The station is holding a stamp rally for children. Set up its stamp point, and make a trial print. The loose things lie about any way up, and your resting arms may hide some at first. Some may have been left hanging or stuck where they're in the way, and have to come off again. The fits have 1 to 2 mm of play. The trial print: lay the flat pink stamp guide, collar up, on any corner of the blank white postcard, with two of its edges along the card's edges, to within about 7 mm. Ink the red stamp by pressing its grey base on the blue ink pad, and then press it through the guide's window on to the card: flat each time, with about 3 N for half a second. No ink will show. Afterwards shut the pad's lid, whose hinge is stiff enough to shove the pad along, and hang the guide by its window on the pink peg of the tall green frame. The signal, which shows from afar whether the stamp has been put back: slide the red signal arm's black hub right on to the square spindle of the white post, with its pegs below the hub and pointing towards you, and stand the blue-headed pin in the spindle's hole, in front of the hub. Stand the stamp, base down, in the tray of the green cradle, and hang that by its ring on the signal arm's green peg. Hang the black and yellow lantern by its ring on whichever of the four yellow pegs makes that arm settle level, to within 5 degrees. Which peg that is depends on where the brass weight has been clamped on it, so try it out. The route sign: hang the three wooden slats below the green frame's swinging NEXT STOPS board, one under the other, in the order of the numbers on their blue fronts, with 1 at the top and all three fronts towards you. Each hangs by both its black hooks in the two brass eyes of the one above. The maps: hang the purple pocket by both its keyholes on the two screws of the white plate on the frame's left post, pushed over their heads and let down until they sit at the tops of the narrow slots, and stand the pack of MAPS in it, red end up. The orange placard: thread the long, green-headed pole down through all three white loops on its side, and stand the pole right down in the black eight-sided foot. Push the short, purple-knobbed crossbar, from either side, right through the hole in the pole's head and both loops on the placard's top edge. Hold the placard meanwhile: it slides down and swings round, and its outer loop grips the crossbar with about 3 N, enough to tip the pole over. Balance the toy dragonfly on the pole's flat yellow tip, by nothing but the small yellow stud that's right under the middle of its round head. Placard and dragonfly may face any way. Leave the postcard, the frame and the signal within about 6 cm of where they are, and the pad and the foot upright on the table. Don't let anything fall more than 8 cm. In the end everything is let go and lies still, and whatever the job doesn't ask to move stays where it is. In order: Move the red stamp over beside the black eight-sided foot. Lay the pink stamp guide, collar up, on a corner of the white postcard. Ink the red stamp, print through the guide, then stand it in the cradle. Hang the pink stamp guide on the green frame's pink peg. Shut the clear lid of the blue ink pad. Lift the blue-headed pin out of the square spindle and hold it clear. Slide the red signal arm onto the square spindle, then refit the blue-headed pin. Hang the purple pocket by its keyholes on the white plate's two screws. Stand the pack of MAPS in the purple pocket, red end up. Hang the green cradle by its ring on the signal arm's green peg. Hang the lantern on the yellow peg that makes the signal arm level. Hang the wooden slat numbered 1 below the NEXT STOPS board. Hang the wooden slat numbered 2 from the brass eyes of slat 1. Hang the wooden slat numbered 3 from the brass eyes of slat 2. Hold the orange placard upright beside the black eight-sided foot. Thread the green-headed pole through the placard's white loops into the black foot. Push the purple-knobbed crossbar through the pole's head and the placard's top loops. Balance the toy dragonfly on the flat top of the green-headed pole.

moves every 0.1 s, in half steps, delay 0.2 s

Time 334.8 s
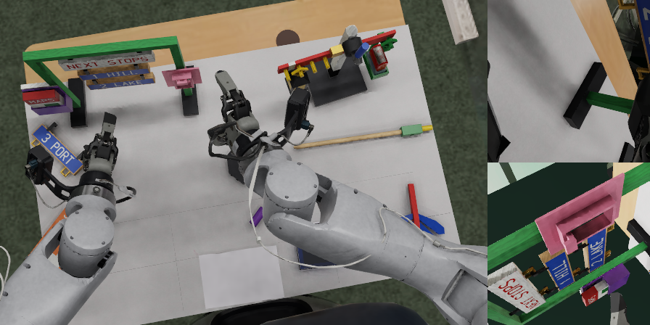C580 R488752324456545578496585448115e588724240 L435772313498557582535423554075e402703198

L487498494487506508500
L486508486480506509500
L484504487482506509500
L493500495491504505500
L493500495493502505500
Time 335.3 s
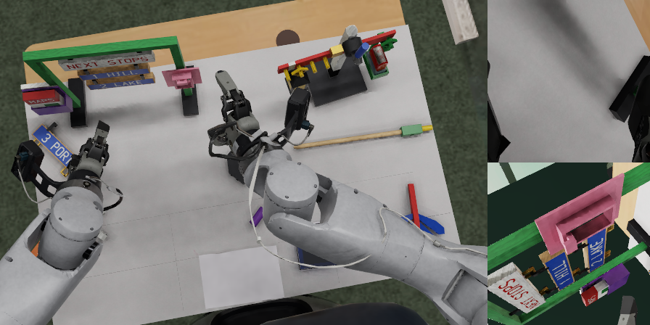C580 R488752324456545578496585448115e588724240 L430774308496571570545439565075e399698199

L491504493489504506500
L491502493489504506500
L489502494489504506500
L491504493489504506500
L490500496493502505500
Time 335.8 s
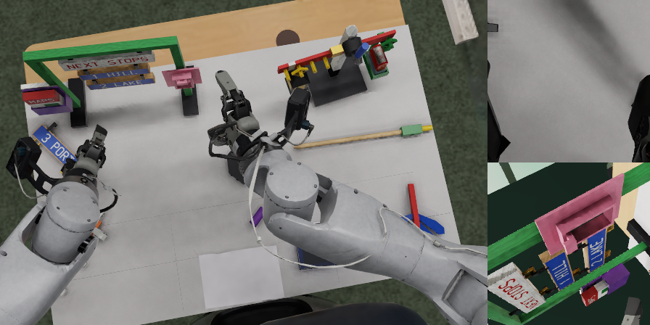C580 R488752324456545578496585448115e588724240 L428775306495578563550448569075e398696201

L494500499
hold
hold
hold
hold
